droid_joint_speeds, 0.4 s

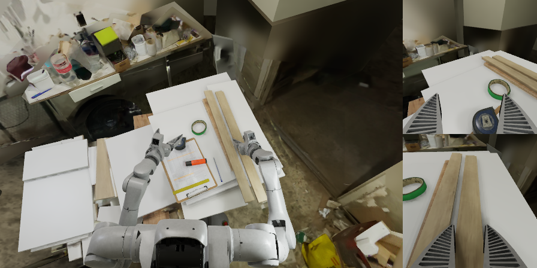R joints -70 -29 2 -116 22 -65 13, 609 -262 37, 71 22 -67, 30 -95 0, 57. L joints 82 9 7 -140 -8 63 -1, 575 119 140, 87 -23 -44, -26 -97 0, 118. Camera -87 -45 1257, 51 0 -86, 2 -100 1

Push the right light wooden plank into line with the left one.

[0.14, -0.02, 0.26, 0.38, 0.31, -0.03, 0.39, 0.54, 0.00, 0.00, 0.00, 0.00, 0.00, 0.00, 0.00, 0.00]
